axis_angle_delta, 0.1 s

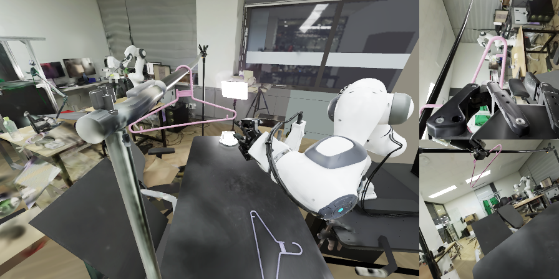R 661 254 566, 44 -90 0, -1 -1 -100, 42. Camera 722 781 817, 6 -87 -48, -100 -6 0

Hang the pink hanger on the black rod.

done
